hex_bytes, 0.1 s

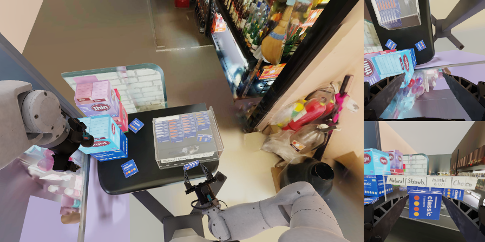R 48 772 192, -38 -5 92, 93 0 38, 68. L -311 514 170, -8 100 3, 2 3 -100, 82. Camera 868, 0 88 48, 100 0 0

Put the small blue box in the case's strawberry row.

80380080F80080080035180080080080080080000B
